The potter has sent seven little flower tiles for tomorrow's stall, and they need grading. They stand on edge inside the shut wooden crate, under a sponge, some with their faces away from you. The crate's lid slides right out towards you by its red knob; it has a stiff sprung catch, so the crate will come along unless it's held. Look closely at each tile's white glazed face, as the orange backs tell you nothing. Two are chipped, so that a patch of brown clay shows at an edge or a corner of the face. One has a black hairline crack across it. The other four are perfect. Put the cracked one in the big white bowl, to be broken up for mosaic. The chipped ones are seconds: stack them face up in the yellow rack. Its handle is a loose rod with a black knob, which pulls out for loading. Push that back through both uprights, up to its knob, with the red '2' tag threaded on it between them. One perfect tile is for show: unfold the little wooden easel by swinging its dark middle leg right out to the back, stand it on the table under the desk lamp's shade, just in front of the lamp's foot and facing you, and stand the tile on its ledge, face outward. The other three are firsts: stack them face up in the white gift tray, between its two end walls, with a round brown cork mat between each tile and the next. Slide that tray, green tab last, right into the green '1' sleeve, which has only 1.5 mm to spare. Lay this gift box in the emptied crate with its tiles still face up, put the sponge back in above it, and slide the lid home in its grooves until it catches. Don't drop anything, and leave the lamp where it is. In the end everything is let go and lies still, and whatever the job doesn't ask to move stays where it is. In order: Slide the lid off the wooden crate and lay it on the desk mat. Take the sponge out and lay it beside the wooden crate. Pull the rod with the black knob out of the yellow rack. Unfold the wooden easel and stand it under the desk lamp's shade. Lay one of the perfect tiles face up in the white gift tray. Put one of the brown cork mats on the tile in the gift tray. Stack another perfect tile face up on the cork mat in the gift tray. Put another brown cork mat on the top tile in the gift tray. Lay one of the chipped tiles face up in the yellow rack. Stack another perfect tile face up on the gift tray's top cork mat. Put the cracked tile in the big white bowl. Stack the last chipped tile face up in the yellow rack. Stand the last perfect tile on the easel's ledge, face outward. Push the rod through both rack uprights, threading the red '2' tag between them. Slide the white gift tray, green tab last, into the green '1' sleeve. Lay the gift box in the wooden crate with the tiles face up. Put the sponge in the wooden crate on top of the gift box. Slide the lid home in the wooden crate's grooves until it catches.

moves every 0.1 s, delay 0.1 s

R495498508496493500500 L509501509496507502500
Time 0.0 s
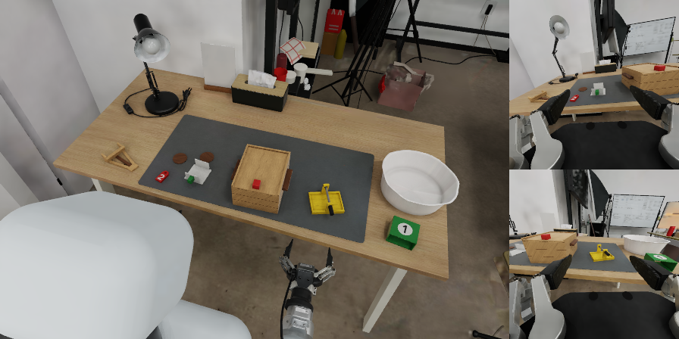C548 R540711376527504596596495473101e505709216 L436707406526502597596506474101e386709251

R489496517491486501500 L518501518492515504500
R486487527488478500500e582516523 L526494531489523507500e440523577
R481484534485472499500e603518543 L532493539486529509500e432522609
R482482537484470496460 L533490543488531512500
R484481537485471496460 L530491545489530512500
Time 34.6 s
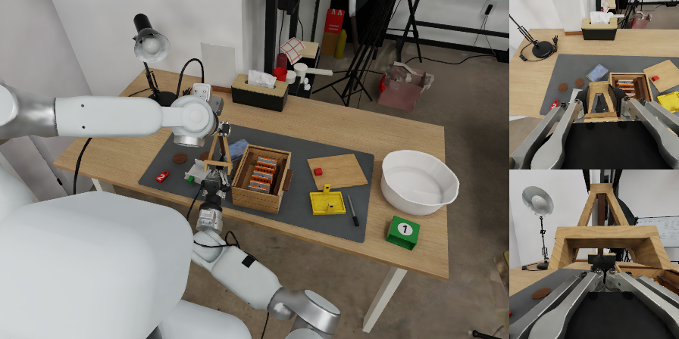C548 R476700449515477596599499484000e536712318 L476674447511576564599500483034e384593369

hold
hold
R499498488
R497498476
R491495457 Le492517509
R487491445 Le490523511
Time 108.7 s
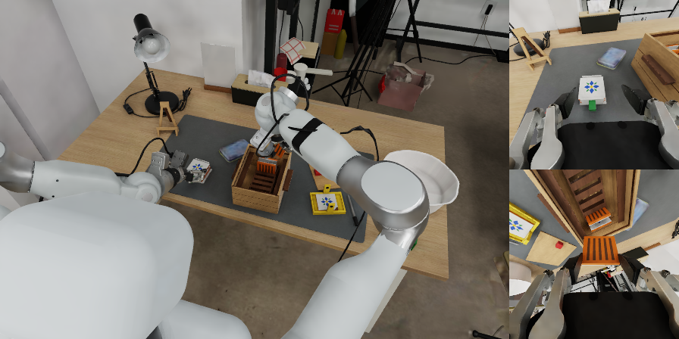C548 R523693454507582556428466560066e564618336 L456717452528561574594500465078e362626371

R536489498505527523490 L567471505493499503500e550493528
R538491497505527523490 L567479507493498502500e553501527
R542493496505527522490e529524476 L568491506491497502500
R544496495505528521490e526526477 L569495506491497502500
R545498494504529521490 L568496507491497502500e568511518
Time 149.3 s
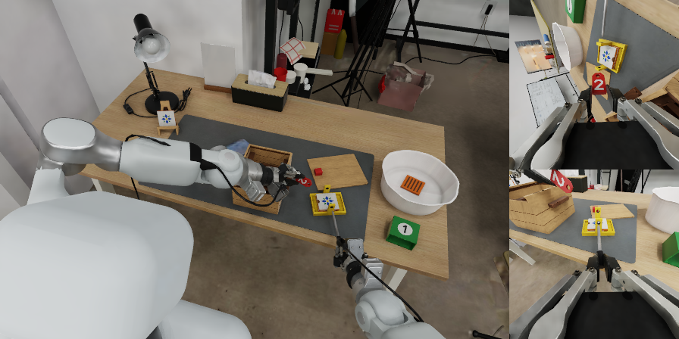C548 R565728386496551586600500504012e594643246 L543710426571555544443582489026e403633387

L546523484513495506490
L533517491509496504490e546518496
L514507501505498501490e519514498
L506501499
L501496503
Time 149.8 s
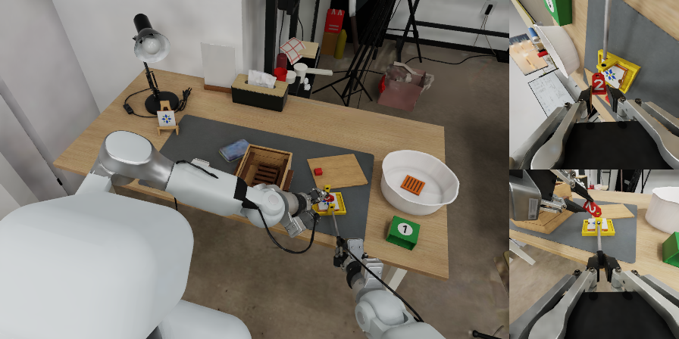C548 R565728386496551586600500504012e594643246 L557718421565552555439579497026e425641387

L501496502
L501496501
L501497501
L501497501
L501498500
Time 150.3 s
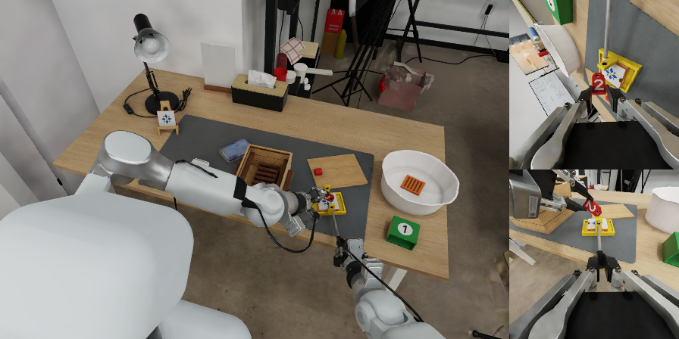C548 R565728386496551586600500504012e594643246 L557717421565552555439579497026e425640387

L501498501
hold
hold
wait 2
R500499501 L500505499494503499490
R500498503 L501511499489506498490
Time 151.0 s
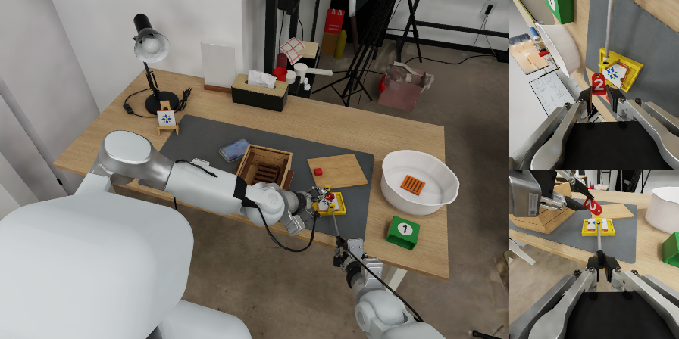C548 R565728386496551586600500504012e594643247 L558717420567553552439579497026e424642388

R500497504499499501490 L497515503491504498490
R501497504 L497517500494502499490e490520501
R503497505 L499513497497501500490e494518500
R501498504 L499507499
R500500505 L499502499
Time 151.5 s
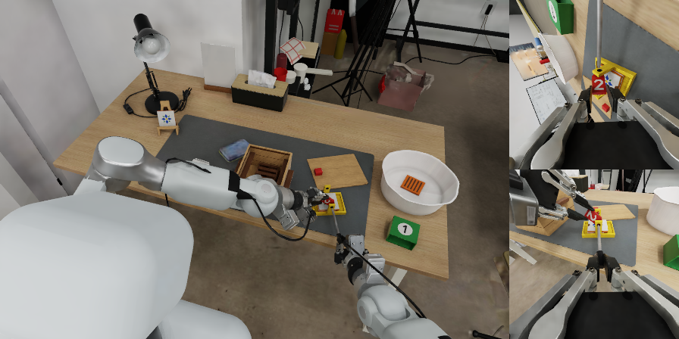C548 R565726388495552585600501505012e594643248 L558722420570556544440580493026e420646388

R500501505 L499502500
R501502505 L499503500
R501503505 L499503499e497509500
R500501508 Le496510500
R500500511
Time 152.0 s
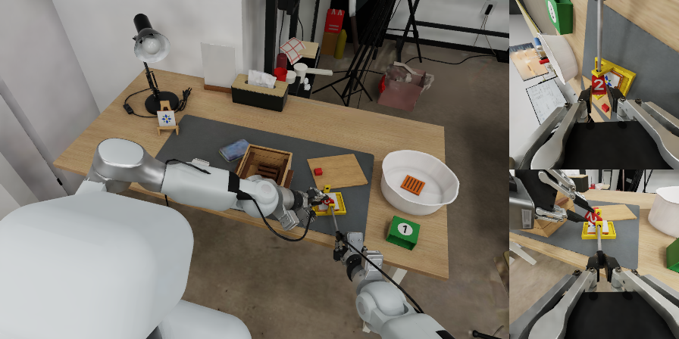C548 R565727391495552585600501505012e595644250 L557723420570557544440580492026e419648388

R500498512
R500498512
R501499508
R500499503
hold
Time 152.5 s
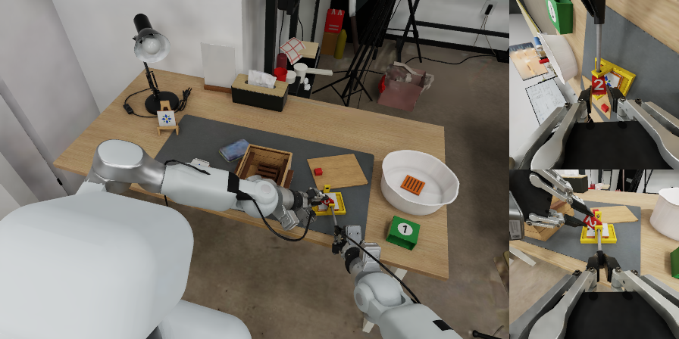C548 R564727395495552585600501505012e596646255 L557723420570556544440580492026e419649388

hold
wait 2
R499499512
R498498523500501499490
R498498529
R498498528
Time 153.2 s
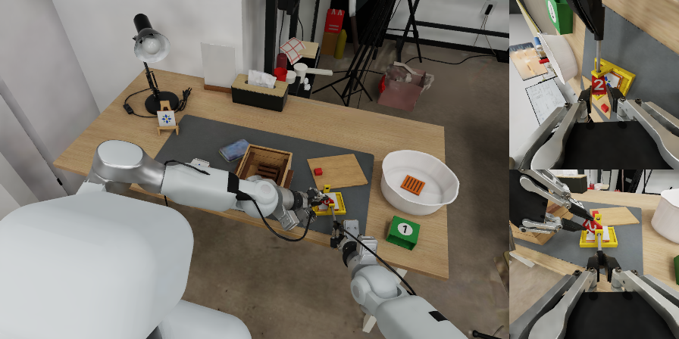C548 R564727402496552585600500504012e597648260 L557723420570557544440580492026e419649388

R499498523
R500498518
R500498515
R500498515
R500498515
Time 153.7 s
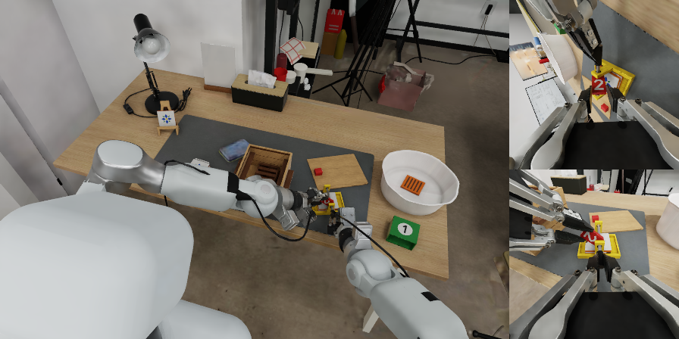C548 R563727411496552585600500504012e597650268 L557723420570556544440580492026e419649388

R499498515
R499498509
R500498504
R500498502
R500498502
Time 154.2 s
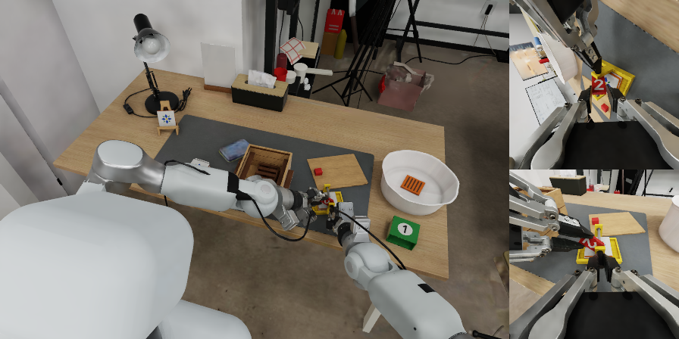C548 R563727414496552585600500504012e597651271 L557723421570556544440580492026e419649388

R500498502
R500498502
R500498502
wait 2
L500500499500500500517
L500500499500500500517
L500500499500500500515
L499500502500500500506
L499500503
L499500503
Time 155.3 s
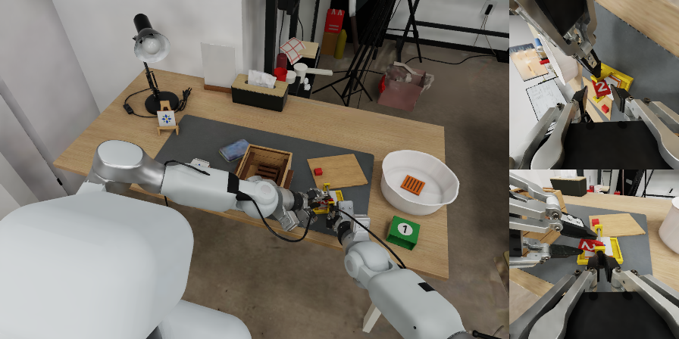C548 R563727415496552585600500505012e597651272 L558723419570556543440580493042e418649388

L499499503
L499499502
L499500502
hold
R500501499500500500523 L493492497
R500501499500500500523 L487484492
R499502499499500500519 L475475487498499496500
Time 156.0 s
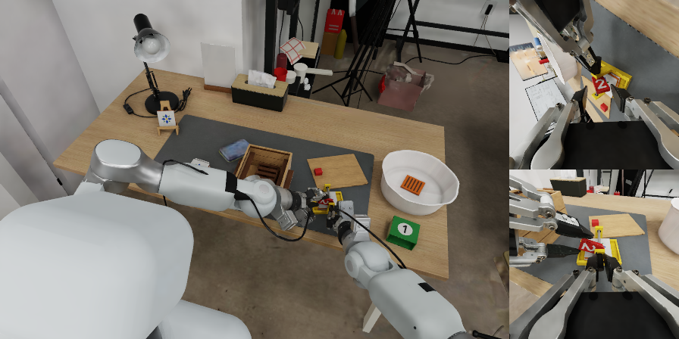C548 R563726415496552586600500504029e597651271 L554721419570557544440580492042e412650387

R499502499499500500505 L466471482495499492500
R500494491 L450477483489497485500e425521492
R500486483 L442481482485495479500e411536480
R511482476497503500500 L435490484482493478500
R520481473495505500500 L437490483481493478500
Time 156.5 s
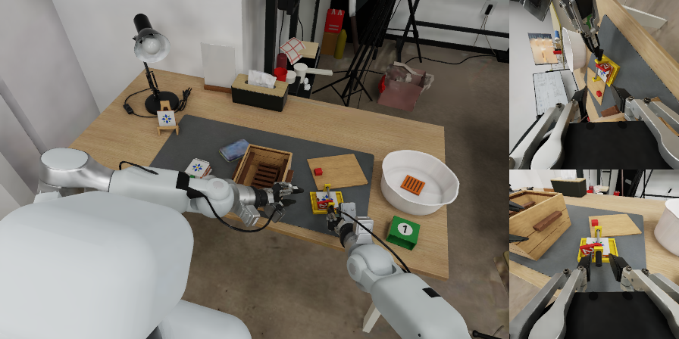C548 R565723409498554584600500503034e597649266 L529710413580544540466589471042e381655381

R542488477490511501540 L437491491481490480494
R558497481485516501540 L436494497480488481494
R567499485483518502540 L437495501480486483495e443512450
R569499485483519503537 L435499507479484485500e449506449
R570498485484519503526 L438500510478482486500
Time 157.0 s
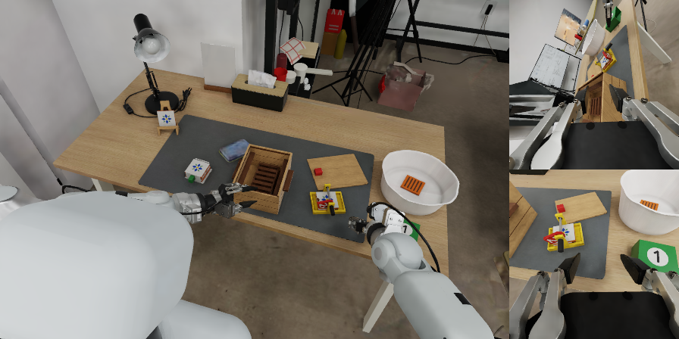C548 R592722397515575565597501476086e597645260 L497707414583532546506577437037e349662360

R569499485484518504514 L438502514478480487500
R555499489488514504500 L444505516480479487500
R542498493492511503500e501483516 L448509518480478488500
R521501495495506501500 L453513520480476489500
R511499498 L456513523481475490500
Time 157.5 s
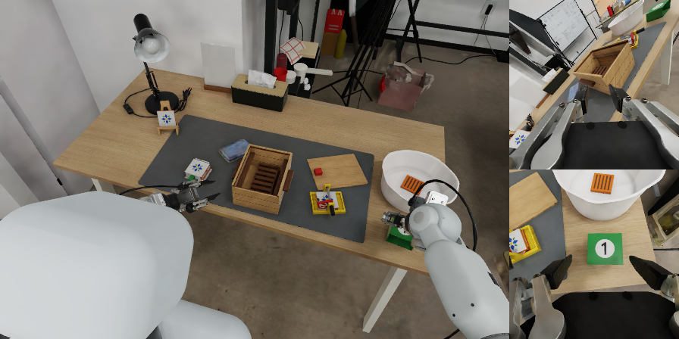C548 R615721392522586545589500455100e597642266 L468710424567536565550543425037e336659344

L460518523481474490500e498508493
R500503499 L462519526482473490500e502513498
R500503498 L465521525481473491500
R500502498 L465520527481472491500
L474513523487478493500
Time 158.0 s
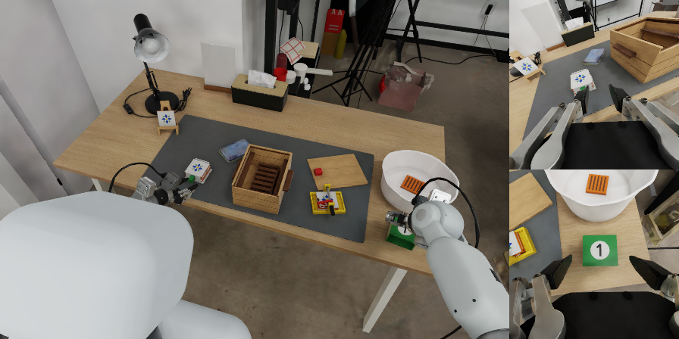C548 R615722392522586545589500455100e597640267 L446721438536554576589506454037e336662343

L483509517491485495500
Re500493500 L493505508495493497500
Re500493500 L499500504
L502498501
L502498500
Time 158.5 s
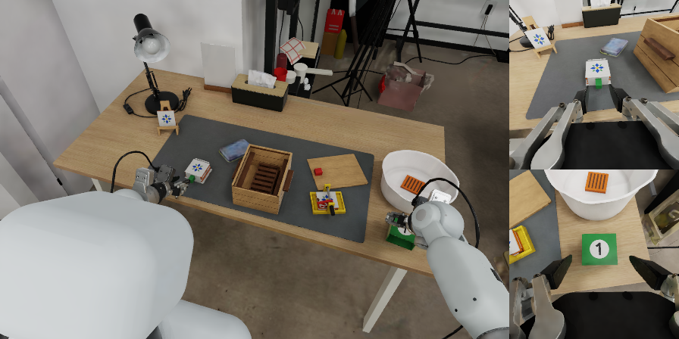C548 R615722392522587545589500455100e597639267 L443723441531557576593500463037e338665345

L502499500
L502499500
L502499500
hold
hold
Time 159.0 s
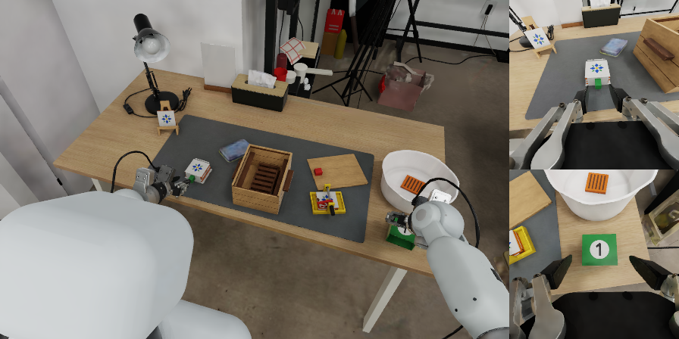C548 R615722392523587545589500455100e597639267 L443723441531557576593500463037e338665346

hold
hold
R501508503 L502508507
R502515505 L505517513
R505526505 L506526519
R507531507500499500500 L506529521
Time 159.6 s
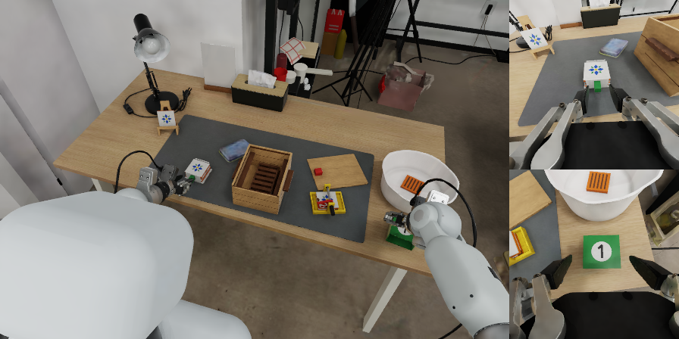C548 R616726394522586546589501455100e597639270 L446727446532556576592500462037e340668348

R507529506 L504523517
R507524505 L501515511
R505515504 L500507505500500501464
R504511502 L499503502500500501464
R504506500499501499460e499494506 L499502500500500500475
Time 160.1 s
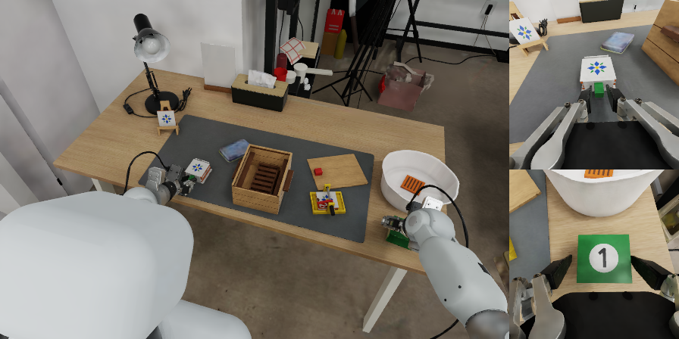C548 R618736398521586546590501456100e597640275 L447733451531557576593500462016e344672351

R502503499499500499460e500494504 L499502500500500500486
R501499500500500499460 L499502500500500500485
R501500500500500500460 L499502500500500500485
R501500499500500500460
R501500499500500500460
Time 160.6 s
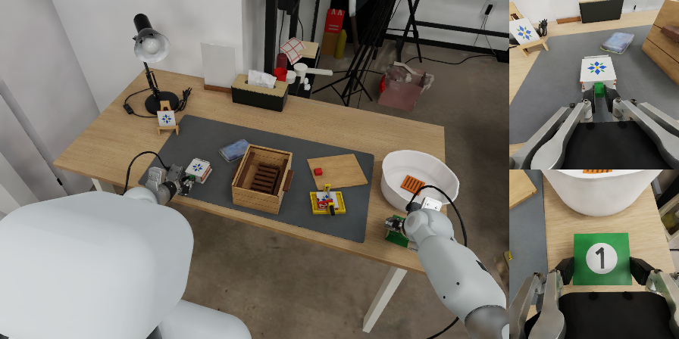C548 R618737398522586545590500456080e597638276 L447733451531557576593500462016e344672351

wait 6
R500492500 L499493499
R500483500 L500484499
R488470506501494500490 L504467499501505500490
R475461511501487500490 L511451500502511499490
R461457516501480500490 L515439501503517498490
